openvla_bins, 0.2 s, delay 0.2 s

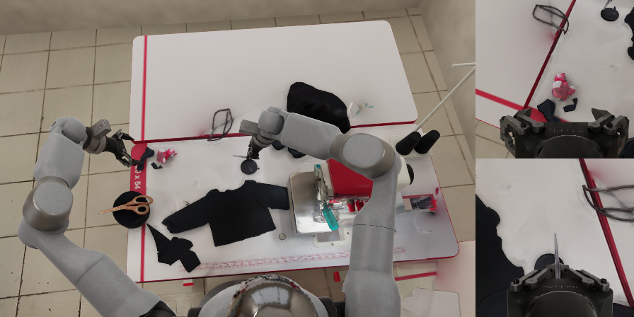R 38 -6 1370, -25 34 91, 19 -90 39, 7. L -367 -27 1326, 47 14 87, 41 84 -36, 101. Camera 1326, -1 -39 -92

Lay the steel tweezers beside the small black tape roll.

128 133 144 127 128 128 0 128 128 128 128 128 128 255
